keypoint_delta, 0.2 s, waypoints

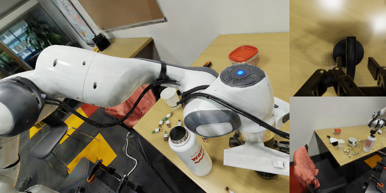R 66 572 260, 0 100 0, -90 0 44, 48. Camera 647, -32 55 77, 86 50 0

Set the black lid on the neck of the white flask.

R504513502498500502505500497
